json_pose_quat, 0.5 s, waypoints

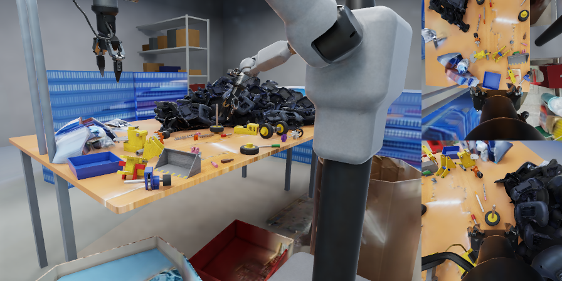R 681 -237 85, 19 45 -87, 93 -36 1, 88. L 533 455 293, 19 -8 -98, -98 -1 -19, 88. Camera -249 853 295, 67 -71 -23, -73 -68 0
{"right": {"position": [0.681, -0.237, 0.085], "rotation": [0.136, -0.797, -0.549, -0.211], "gripper": 0.088}, "left": {"position": [0.533, 0.455, 0.293], "rotation": [0.040, -0.703, 0.704, -0.096], "gripper": 0.088}}

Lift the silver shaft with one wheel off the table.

{"right": {"position": [0.695, -0.207, 0.031], "rotation": [0.147, -0.800, -0.541, -0.217]}, "left": {"rotation": [0.040, -0.703, 0.703, -0.096]}}
